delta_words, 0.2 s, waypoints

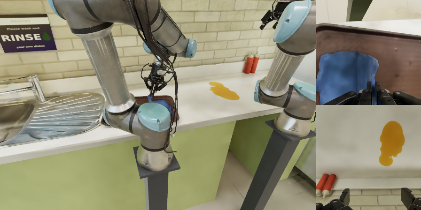R 629 135 1103, -15 87 47, -96 0 -29, 88. L -33 441 874, -26 96 -7, -95 -27 -14, 9. Camera 560, 0 50 86, 100 0 0

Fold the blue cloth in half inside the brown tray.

L right 62 down 3 away 9 tipnear 1 tipleft 12 close 9
